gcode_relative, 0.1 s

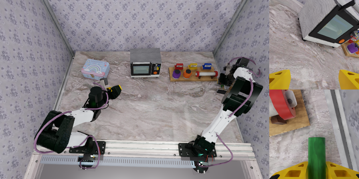R 418 -531 58, 36 -8 -93, -25 -97 -1, 18. L 331 162 123, 82 -48 -30, -21 -75 63, 55. Camera -167 13 906, 53 4 -85, 3 -100 -2

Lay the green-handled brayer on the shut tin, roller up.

T1 G91 G1 X-1.9 Y13.2 Z2.8 A2.7 B-0.3 C0.7 S4.1
T2 G91 G1 X-5.3 Y-12.9 Z2.4 A-2.6 B0.7 C0.1 S59.6
